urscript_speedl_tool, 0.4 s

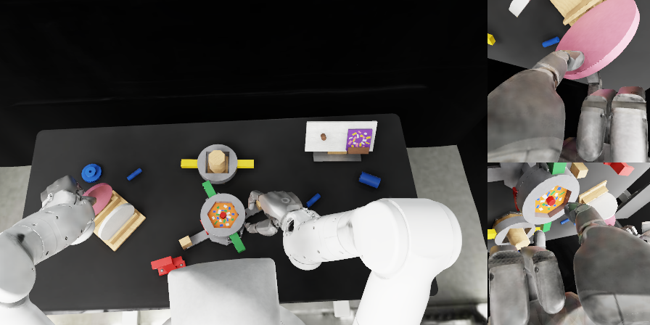R 4 1061 325, -48 88 1, -15 -8 -99, 39, tips -58 -67 200, -54 -115 198, -30 -76 98, -10 -80 91, 9 -86 81. L -445 1094 393, 11 98 13, -85 3 52, 8, tips -41 87 188, -41 103 188, -25 80 97, -5 82 92, 13 87 82. Camera 1240, -1 91 41, 100 2 0

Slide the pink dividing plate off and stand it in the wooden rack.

speedl(in_tool([0.000, 0.000, 0.000, 0.00, 0.00, 0.00]), a=5) # right
rq_move(141) # right
set_thumb([0.000, 0.000, 0.000]) # right
set_index([0.000, 0.000, 0.000]) # right
set_middle([0.000, 0.000, 0.000]) # right
set_ring([0.000, 0.000, 0.000]) # right
set_little([0.000, 0.000, 0.000]) # right
speedl(in_tool([0.005, 0.001, 0.023, 0.00, 0.00, 0.00]), a=5) # left
rq_move(255) # left
set_thumb([0.000, 0.000, 0.000]) # left
set_index([0.000, 0.000, 0.000]) # left
set_middle([0.000, 0.000, 0.000]) # left
set_ring([0.000, 0.000, 0.000]) # left
set_little([0.000, 0.000, 0.000]) # left
